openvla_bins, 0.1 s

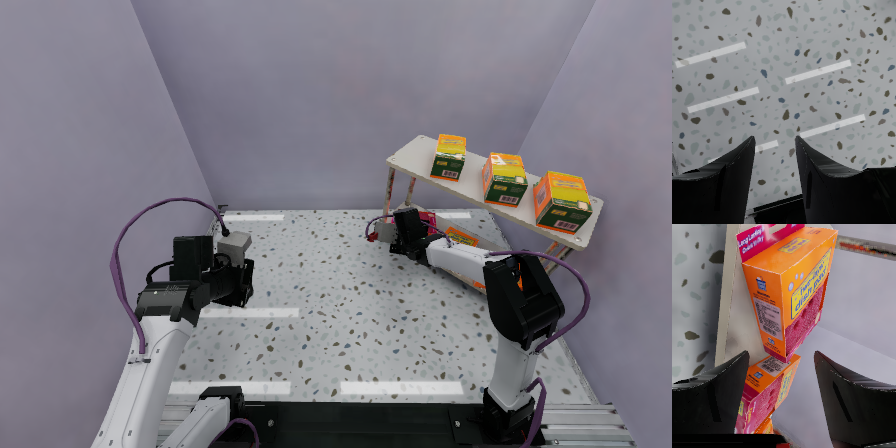R 271 33 916, 18 -18 97, 13 -97 -20, 66. L -225 159 678, 20 2 98, 96 17 -20, 42. Camera 809, -2 -70 -72

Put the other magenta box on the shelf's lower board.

127 129 119 128 128 128 195 128 128 128 128 128 127 243
